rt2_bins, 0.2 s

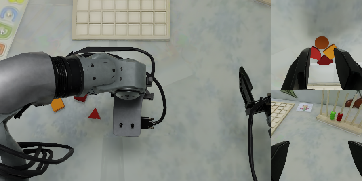R 275 -232 110, 93 19 -32, 20 -98 -1, 82. L 231 23 39, -1 1 -100, 2 100 1, 32. Camera 151 5 686, 13 1 -99, 3 -100 0

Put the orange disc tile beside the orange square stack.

0 128 128 128 128 128 128 0 128 128 128 128 128 128 161
